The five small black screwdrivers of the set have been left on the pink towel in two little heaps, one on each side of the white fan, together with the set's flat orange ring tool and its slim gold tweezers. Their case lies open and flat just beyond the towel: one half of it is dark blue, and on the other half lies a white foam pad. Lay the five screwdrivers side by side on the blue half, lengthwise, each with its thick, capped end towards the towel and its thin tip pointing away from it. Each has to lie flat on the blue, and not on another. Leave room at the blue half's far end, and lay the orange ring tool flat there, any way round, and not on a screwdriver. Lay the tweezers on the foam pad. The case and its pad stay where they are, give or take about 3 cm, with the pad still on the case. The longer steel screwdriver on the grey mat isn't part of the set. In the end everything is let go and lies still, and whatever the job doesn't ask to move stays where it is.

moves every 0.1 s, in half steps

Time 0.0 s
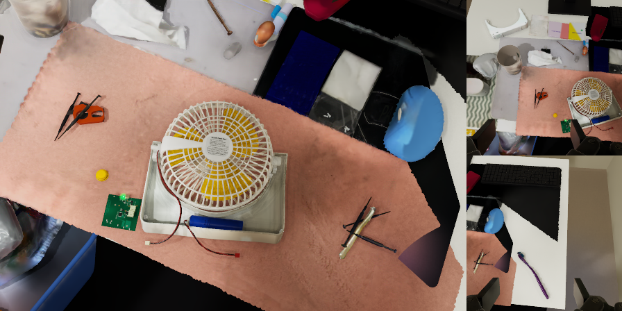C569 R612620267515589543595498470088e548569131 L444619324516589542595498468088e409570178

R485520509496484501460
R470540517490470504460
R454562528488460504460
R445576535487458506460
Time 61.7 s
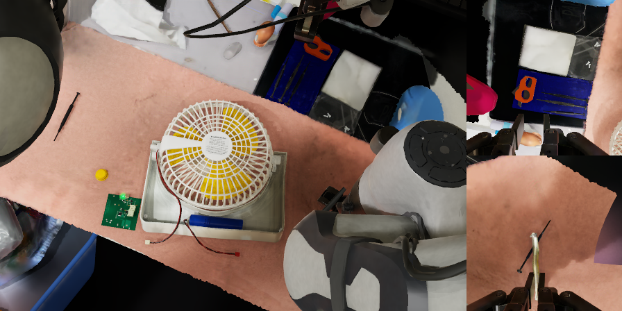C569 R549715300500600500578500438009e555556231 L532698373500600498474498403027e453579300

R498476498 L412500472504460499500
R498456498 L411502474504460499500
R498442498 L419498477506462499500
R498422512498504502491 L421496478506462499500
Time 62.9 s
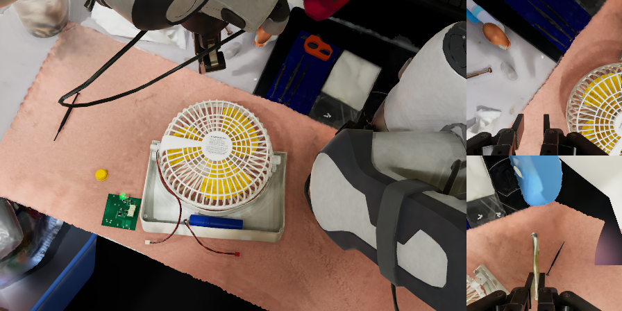C569 R551694315499600501572501430009e560551224 L496699361499600497525497403027e439560286

R493524617494512501491 L441490489508466497500
R488524599494510503491 L453488496508472497500
R483524604495512505491 L448488494508472499500
R479524607495512505491 L446488493508470499500
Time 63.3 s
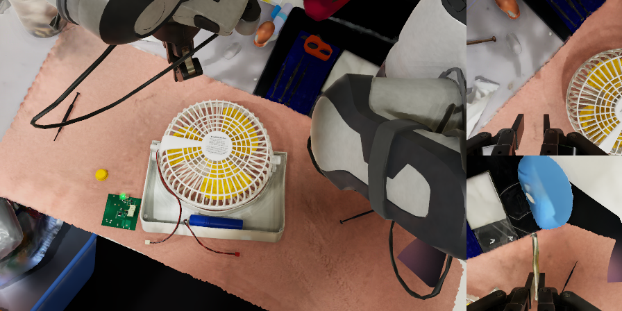C569 R553694327500600499568499427009e558556232 L486699358499600497538497408027e437557283

R477520617495514507491 L440488490508466499500
R474518600495512507491 L455488495508474499500
R472522602495512509491 L449486496508472499500
R471524606495512509491 L447486497508470499500
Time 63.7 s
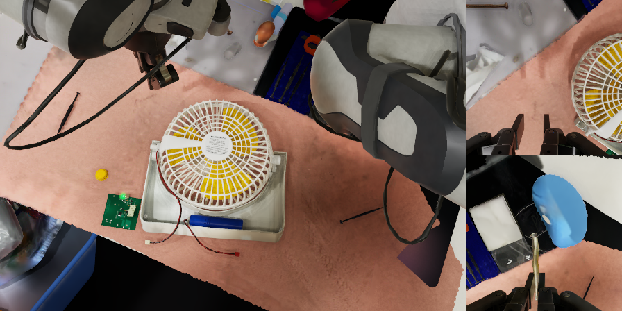C569 R554694339500600498563499423009e557562239 L477699354499600496551497414027e434554279

R471524616495512509491 L440486494508466499500
R468522599497510509491 L453486500508474499500
R467544595497510509491 L449486498508472499500
R464566589497510509491 L445486497508468499500
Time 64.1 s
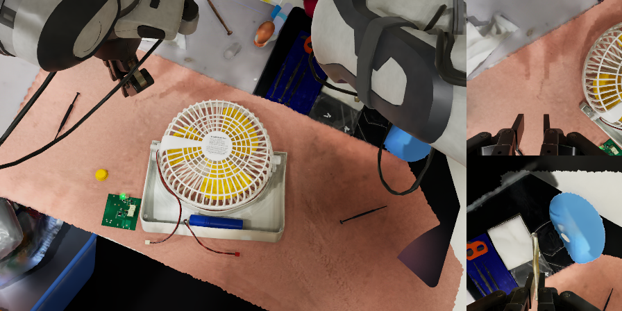C569 R555695350500600498559499419009e556569247 L467699351499600496562497422027e433552275

R464580589496512511491 L436486494508466499500
R463592573496508511491 L426488492510462498500
R465596556497504509491 L419490491510460498500
R464588538497502509491 L426490492510462500500
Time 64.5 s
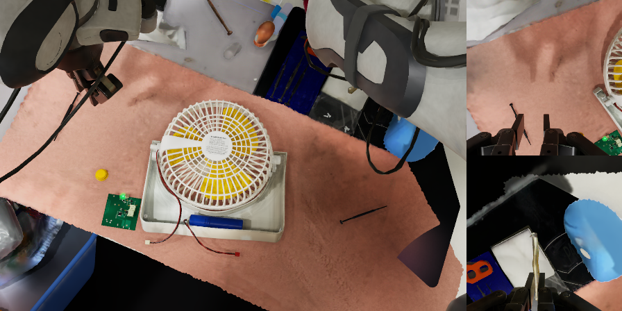C569 R556705357499600497556497417009e556578254 L455700347500600496575497434027e430550271

R460562531499500508491 L440510496508464501500
R460538529502500510491 L458522503508466501500
R460520527502500510491 L473532509508470499500
R461514525502502510491 L482536513508476499500
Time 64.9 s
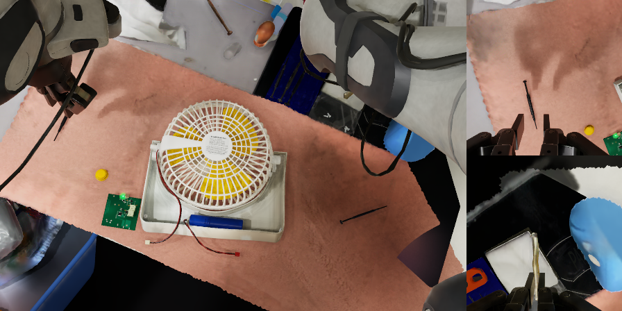C569 R555710358500600496556497417009e556582256 L447703343500600497585499448027e429549270

R463514524502502510491 L491530520508484499500
R463516520502500510491 L500530524506484499500
R468516517501500508491 L505530528506484501500
R478514514 L507528531506484501500
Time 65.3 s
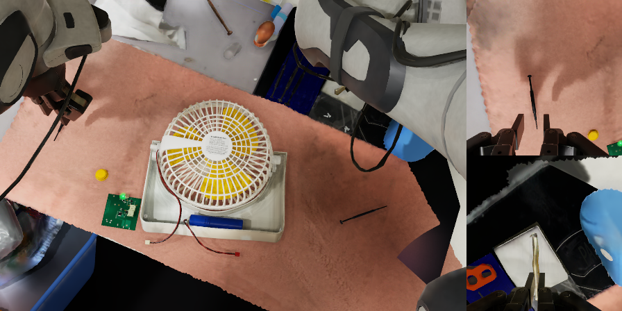C569 R551711360496600497554499416009e555583257 L445707342501600497590498456027e428550272

R489508510 L509528531506486501500
R497502505 L511528533506488501500
L511526533507488503500
R502494498 L512526535507488503500
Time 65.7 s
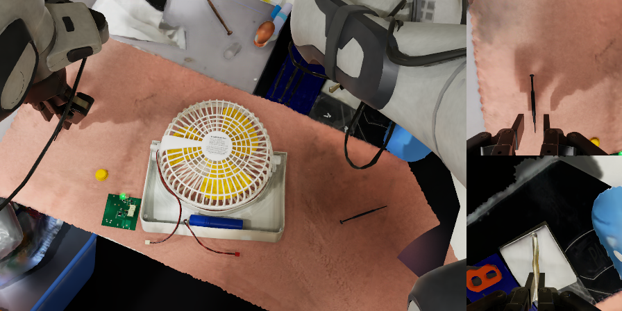C569 R550712361495600497555500417009e555585258 L444710342501600497593498463027e428551275

R503494495 L512520537507492503500
R503494493 L512516537506496501500
R503494493 L510510539506500501500
R503494493 L510508539509500503500
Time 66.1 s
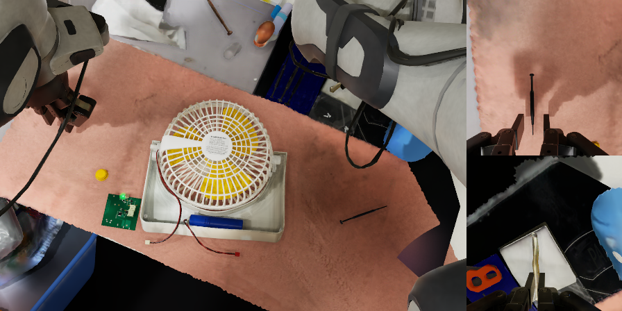C569 R551712361495600497555500417009e555585258 L445711341501600496594498466027e428552276

R501496496 L509506541509500503500
R499496496 L510506539509502503500
R499496496 L511508533
R499496496 L508508523
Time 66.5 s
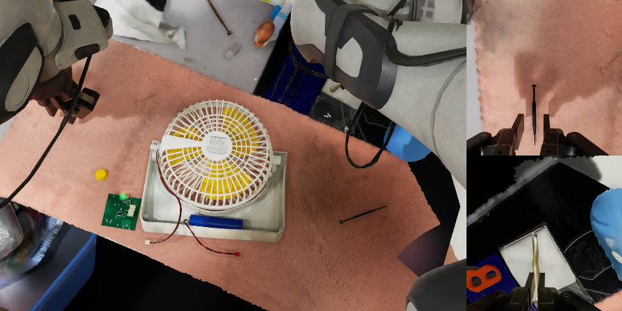C569 R551712361496600497555500417009e555585258 L446712345500600500594500465027e429553278

R499496496 L504506512
R499496496 L499502504
R501496496
R501498496 L497494496
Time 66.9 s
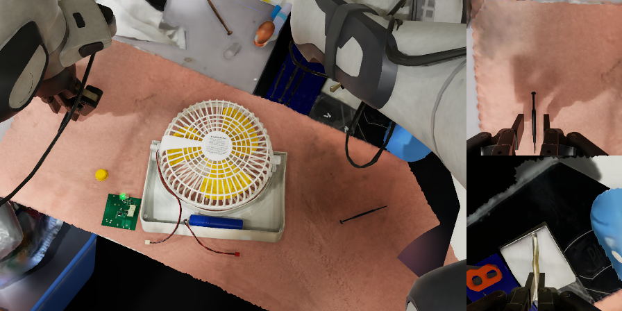C569 R550712361495600497555500417009e555585258 L446713347500600500594500465027e429554279

R501498496 L499494496
R501500496 L499494496
R501500494 L499494496
R501500496 L499494496
R499500496 L499494496
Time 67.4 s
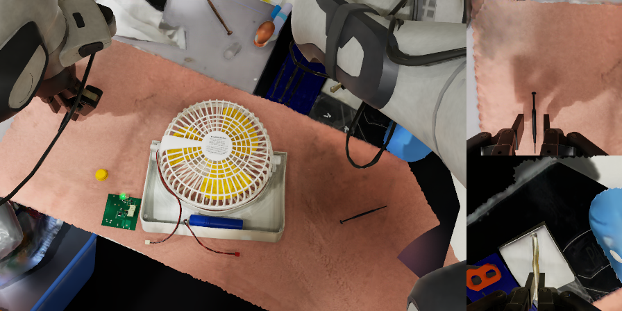C569 R551712361495600497555500417009e555585258 L446713347500600500594500465027e429554279

L499494496
L499494496
L499494496
L499496496
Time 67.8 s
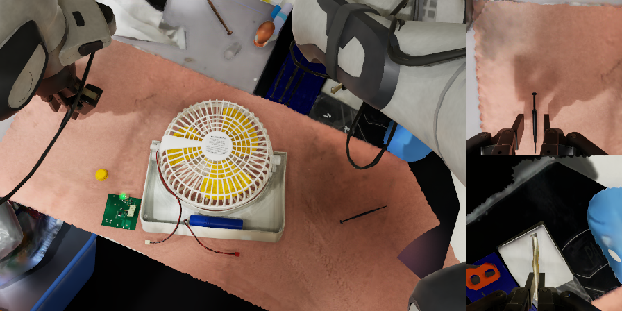C569 R551711360495600497555500417009e555585258 L446712347500600501594500465027e429554279

L499498494
L499498494
L499500494
hold
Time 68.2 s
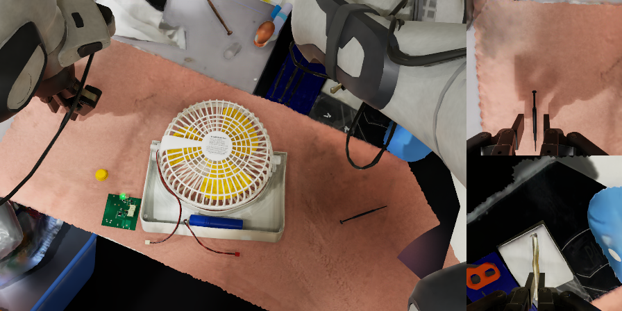C569 R550711360495600497555500417009e555585258 L446712346500600500594500465027e429554279

hold
hold
hold
hold
R500502502500500500514 L500506500
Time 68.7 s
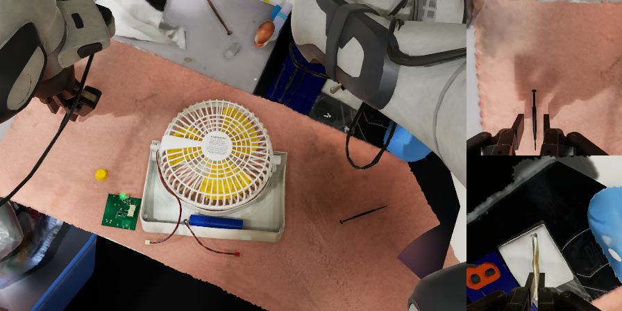C569 R550711360495600497555500417009e555585258 L446712346500600500594500465027e429554278

R500502502500500500509 L500510500498498498500
R500502502500500500509 L500516500
L500520502
L500524502
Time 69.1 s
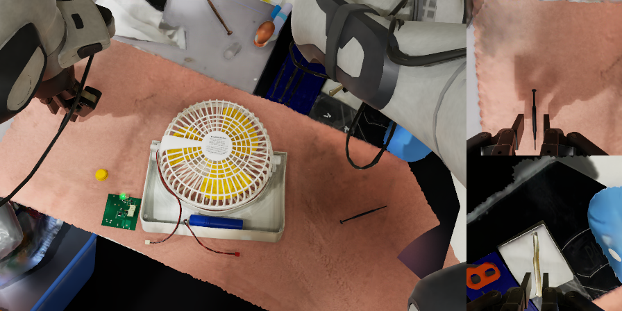C569 R550711360495600497555500417017e555585258 L446712346500600500594500465027e429554279

L500530502
L500532502
L501534504
L499534508
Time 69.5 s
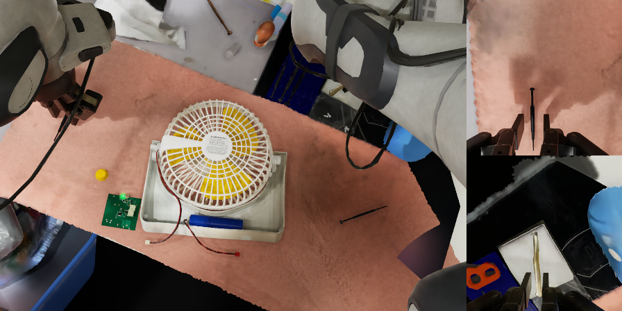C569 R550711360495600497555500417017e555585258 L446714345500600499594500466027e429554280

L499534508
L498530511
L498526512
L498522512
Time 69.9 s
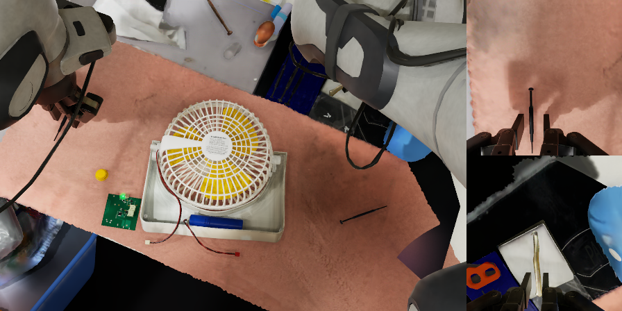C569 R550711360495600497555500417017e555585258 L446715345500600499594500466027e429555281

R500500500 L500500500
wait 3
R500494500 L500500500500500500474
R500488500 L500500500500500500474
R500482500 L500500500500500500474
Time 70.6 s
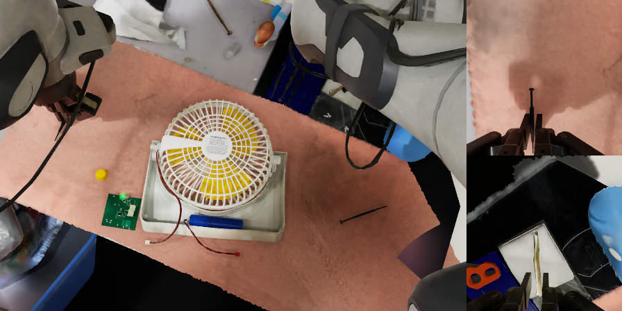C569 R550711360495600497555500417017e555584258 L446715345500600499594500466007e429555281

R500480500 L500500498500500500490
R500480500
R502480498
R502482498
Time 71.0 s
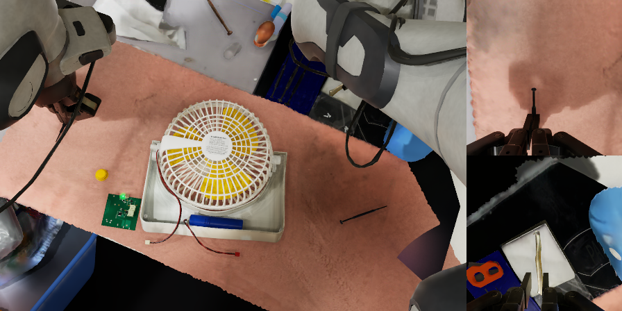C569 R550710361495600497555500417017e555584258 L446715344500600499594500466004e429555280

R501486496
R501488496
R503488493
R503488493
R503488493
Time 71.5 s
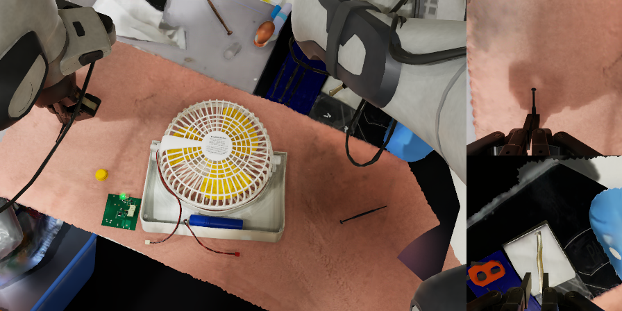C569 R550710361495600498555501417017e555584257 L446715344500600499594500466004e429555280

R503490493
R503494491
R505498493
R505502495
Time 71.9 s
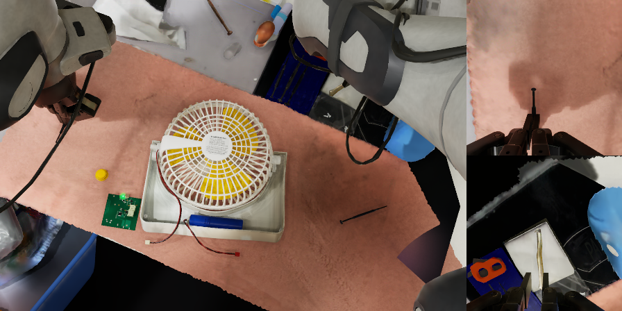C569 R550708361495600497555500417017e555583257 L446715344500600499594500466004e429555280

R505504495
R504502497
hold
hold
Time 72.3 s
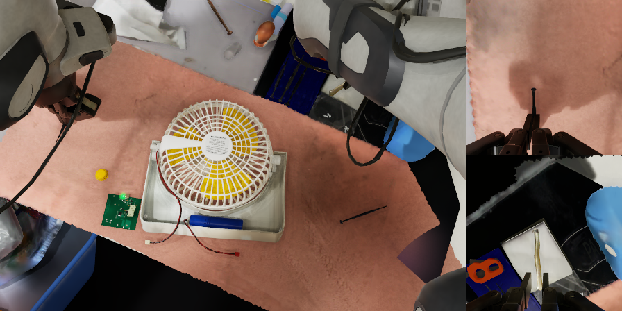C569 R550709360495600496555500417017e555583257 L446715344500600499594500466004e429555280

hold
hold
hold
hold
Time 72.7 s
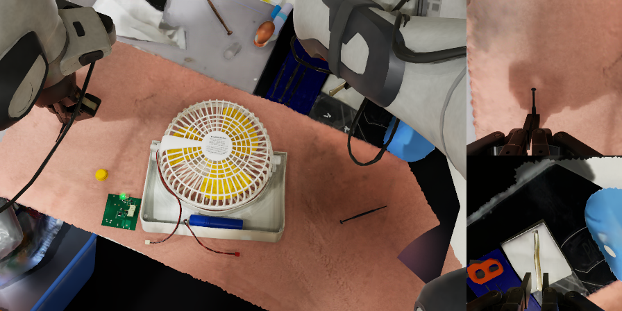C569 R550709360495600496555500417017e555583257 L446715344500600499594500466004e429555280

R500474498502504500509 L500488502
R499446496502508498509 L500476500
R503436469502510498507 L500464500500512500496
R504432439500510498500 L502454498498524500496
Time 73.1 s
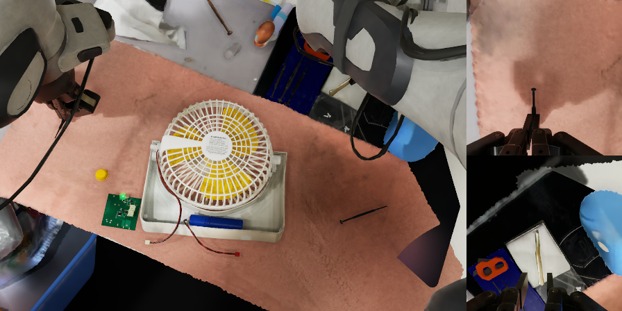C569 R551703360496600498552500415026e555579254 L446713345500600501593500464004e429554278

R502442416500510498500 L501450494496532501496
R504462400500510498500 L501448494496534501496
R505480396502508498500 L501450496496534501496
R507492393504508497500 L499452496496536501496
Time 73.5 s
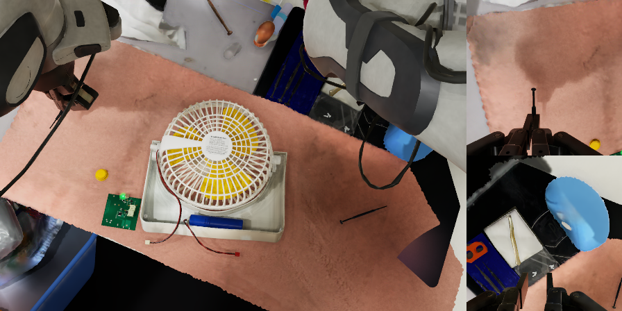C569 R552697347496600496548499412026e555568246 L447706346500600501586501449004e429550273

R505498422504506497500 L499466494496526501496
R508498424504506497500 L504470499496526501496
R508496424506508497500 L511472502496530499496
R510496415506510497500 L517470505496534499496
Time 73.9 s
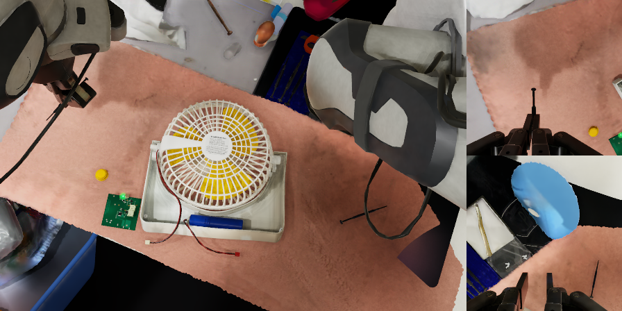C569 R553698334497600496545498411026e556561239 L449701346500600501578501437004e430549269

R505494434506506497500 L513476506496526499496
R505492430506506499500 L516478514496526501496
R506490428506508499500 L521482519496528501496
R509492417506508497500 L528482524496534501496
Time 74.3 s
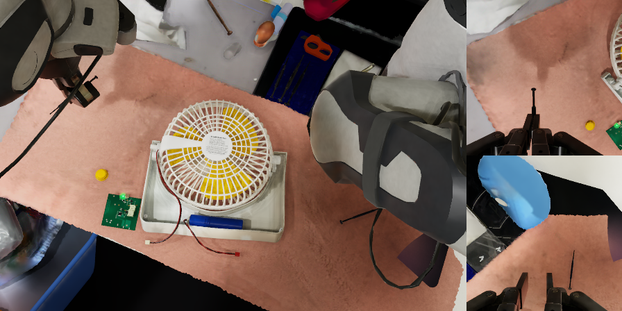C569 R554698323498600496541498409026e557556232 L452698346500600501568501427004e430548267

R508492438506506497500 L522486523496526501496
R505512444506508499500 L525490526496528501496
R504532453506508499500 L529496528496532501496
R507550454506510499500 L532498531494536501496
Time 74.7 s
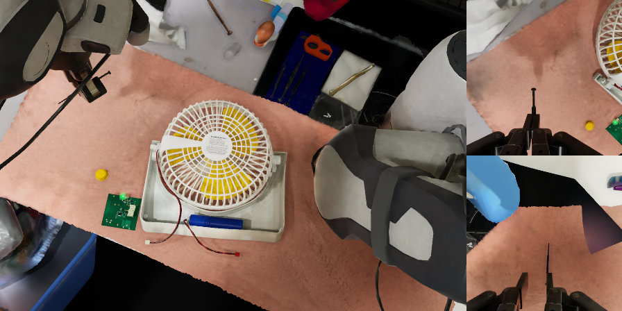C569 R555701312499600497539497408026e558553228 L456696348500600502557501418004e431548267

R503568471506512497500 L542502536494542501496
R498578490506514499500 L552506542494550501496
R493562509506512499500 L558512547494554503496
R493546521506510501500 L561516549494556503496
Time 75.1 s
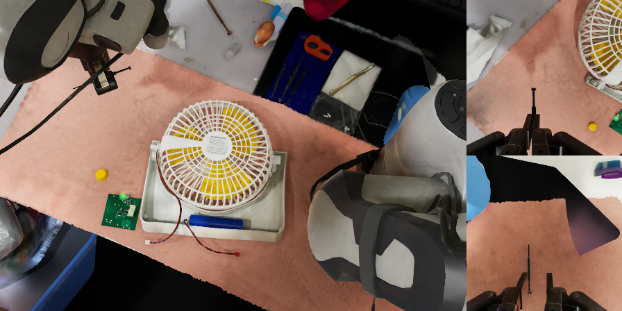C569 R556709306501600498535497406026e557554229 L462695352500600502537501407004e431549269

R494530527504508501500 L563518548494558503496
R495518529505506503500 L564518546494558501496
R493512530505506503500 L564516546496558501496
R493510532505506503500 L564514544496558503496
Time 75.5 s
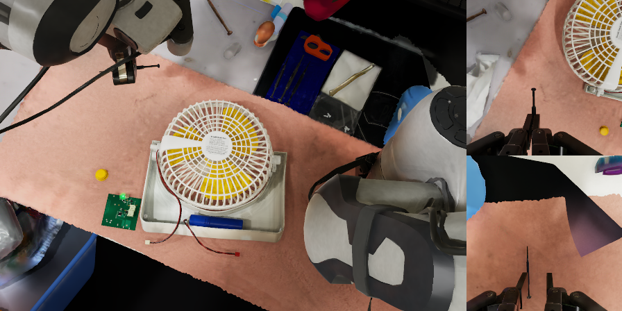C569 R555710306501600498533498406026e556556231 L471695356501600502510502400004e432551274

R494512527 L564514542496558503496
R498512523 L566512542494558503496
R501510516 L568512542494558503496
R503508508 L568514542496558503496
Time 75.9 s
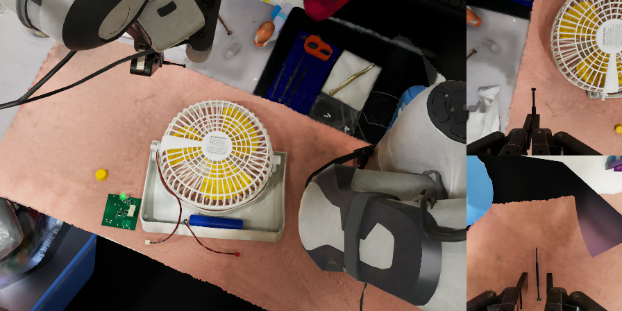C569 R555712309500600500531500405026e555557233 L481695359500600501481501402004e434554278

R503502504 L567514540496556503496
L567516538496556501496
R500494498 L567514536496556501496
R499494496 L567514536496556503496
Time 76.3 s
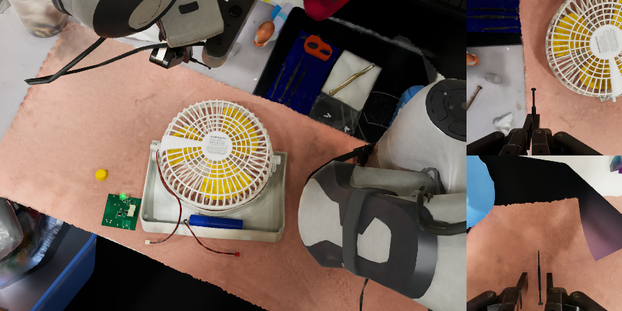C569 R555712310500600499532499405026e555558234 L490695361501600501455501411004e435557283

R499494496 L566514534496556503496
R499494496 L568512531496556503496
R499494496 L570512529496558503496
R499494496 L570512529498556502496
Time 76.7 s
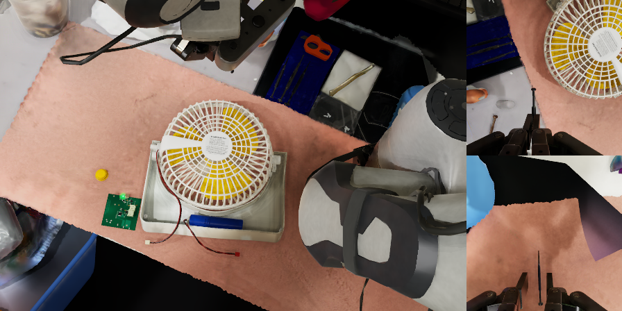C569 R555712310500600499532499405026e555558234 L500695362500600501431501427004e437560287

R499494496 L569512527498556500496
R499494496 L569514525498556500496
R499494496 L567514523496556501496
R499494496 L566512521496556503496
